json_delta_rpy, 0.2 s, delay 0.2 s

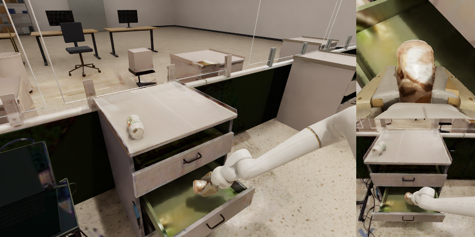R 593 16 473, 52 39 -76, 74 -64 17, 60. Camera 129 490 1244, 71 -49 -50, -57 -82 0

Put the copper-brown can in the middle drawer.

{"arm": {"position": {"x": 7.4, "y": -0.2, "z": -15.4}, "grip": 0.30}}
